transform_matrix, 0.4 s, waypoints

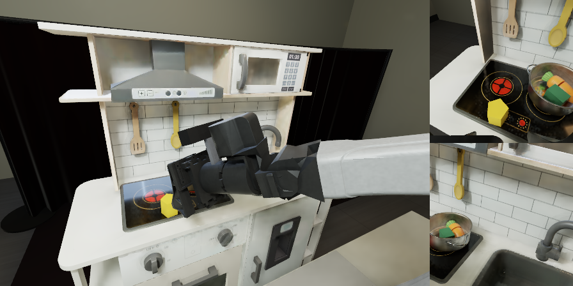R 320 192 73, 82 36 -44, 41 -91 1, 70. Camera -28 305 354, 83 -40 -38, -42 -91 5
matrix: 0.397 0.406 0.823 0.320 0.186 -0.914 0.361 0.192 0.899 0.009 -0.438 0.073; gripper: 0.070

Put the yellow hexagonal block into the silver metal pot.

matrix: 0.397 0.428 0.812 0.363 0.201 -0.903 0.379 0.220 0.896 0.013 -0.445 0.038
